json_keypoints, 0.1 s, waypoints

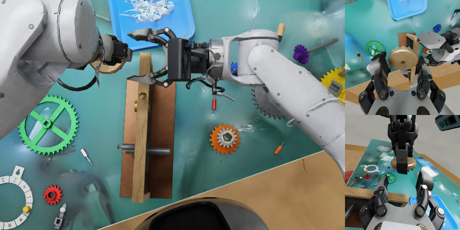R 476 14 301, 31 95 2, 92 -30 25, 76. L 486 54 320, 19 -16 -97, -33 -94 9, 75. Camera 233 5 946, 17 -5 -98, -30 -96 0
{"right": {"points": [439.5, -99.8, 298.9, 432.0, 28.8, 289.1, 520.5, -0.1, 312.8]}, "left": {"points": [463.6, 72.9, 436.2, 470.2, 9.1, 324.1, 502.0, 98.5, 315.6]}}

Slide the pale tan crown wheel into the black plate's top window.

{"right": {"points": [441.9, -80.9, 315.7, 434.7, 47.7, 305.8, 523.0, 18.7, 329.5]}, "left": {"points": [464.4, 72.1, 436.5, 476.9, 28.0, 322.3, 495.2, 79.4, 317.6]}}
